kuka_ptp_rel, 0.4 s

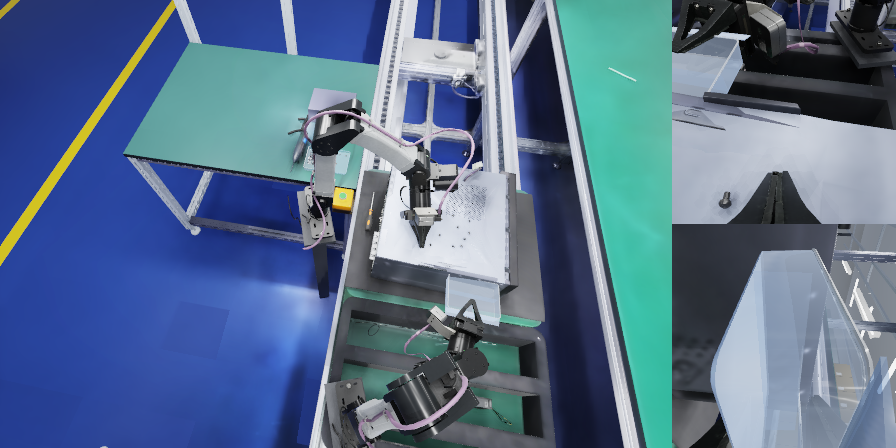R joints 16 106 24 74 -40 -97, 339 -98 139, 55 83 -11, 4 11 99, 30. L joints -15 94 58 -41 63 75, 256 86 174, -13 -89 -45, -99 15 0, 0. Camera -42 -271 1035, 8 46 -88, 99 -17 0

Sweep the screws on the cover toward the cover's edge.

R: PTP_REL {A1 -0.20, A2 -0.02, A3 0.11, A4 -0.19, A5 -0.12, A6 -0.03}
R: GRIP(0.0)
L: PTP_REL {A1 -1.06, A2 9.24, A3 10.25, A4 0.96, A5 0.04, A6 -2.37}
